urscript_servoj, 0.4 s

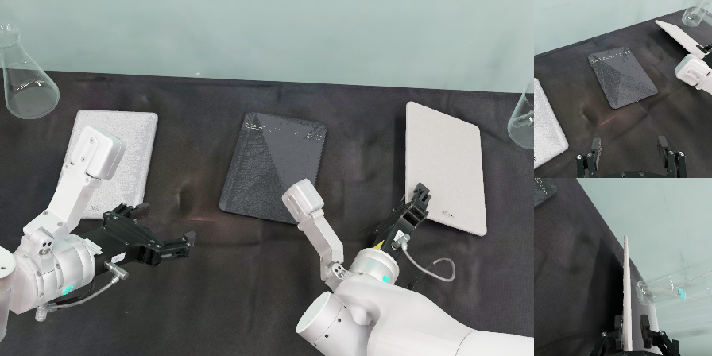R joints 60 17 -106 -66 72 34 -79, 602 -210 56, 86 -46 -20, -2 -43 90, 22. L joints -47 59 65 -106 -80 27 10, 508 121 133, 63 -52 -57, -57 -81 11, 70. Camera 107 -13 840, 56 1 -83, 2 -100 0
servoj([1.0440, 0.2933, -1.8569, -1.1548, 1.2602, 0.6016, -1.3828]) # right
rq_move(175) # right
servoj([-0.8195, 1.0368, 1.1367, -1.8581, -1.3953, 0.4678, 0.1689]) # left
rq_move(0) # left

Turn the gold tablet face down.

servoj([1.0054, 0.2952, -1.7982, -1.1390, 1.1938, 0.6266, -1.3712]) # right
rq_move(36) # right
